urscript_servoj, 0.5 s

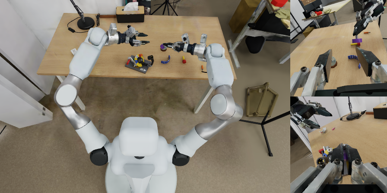R joints -88 -60 40 68 148 -20 -67, 615 -147 186, 41 89 -20, 83 -45 -33, 6. L joints 107 63 -88 -56 -106 16 57, 626 -37 218, 30 -91 -29, -95 -24 -22, 42. Camera -131 -18 877, 48 -1 -88, 0 -100 1
servoj([-1.5357, -1.0432, 0.6963, 1.1806, 2.5806, -0.3426, -1.1646]) # right
rq_move(239) # right
servoj([1.8588, 1.1003, -1.5303, -0.9851, -1.8456, 0.2720, 0.9974]) # left
rq_move(147) # left

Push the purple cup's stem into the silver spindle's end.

servoj([-1.6822, -1.0437, 0.8718, 1.0637, 2.6179, -0.3469, -1.1931]) # right
rq_move(255) # right
servoj([1.8574, 1.0969, -1.5319, -0.9870, -1.8474, 0.2702, 0.9954]) # left
rq_move(149) # left
